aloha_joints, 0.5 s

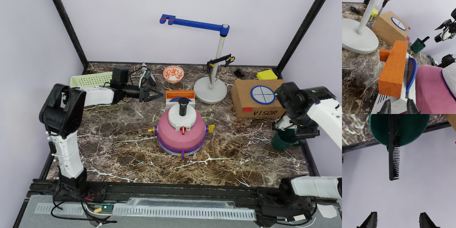R joints 18 72 66 -85 44 -66, 209 -465 208, 15 -67 -73, 96 -7 26, 50. L joints -19 112 66 14 64 -10, 385 105 155, 6 -97 -22, -76 -19 62, 18. Camera -198 36 863, 56 2 -83, 4 -100 0
[-0.329, 1.953, 1.156, 0.249, 1.117, -0.182, 0.20, 0.307, 1.261, 1.156, -1.485, 0.763, -1.150, 0.54]

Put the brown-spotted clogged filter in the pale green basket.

[-0.383, 1.866, 1.203, 0.024, 1.025, 0.382, 0.19, 0.307, 1.261, 1.156, -1.485, 0.763, -1.150, 0.54]
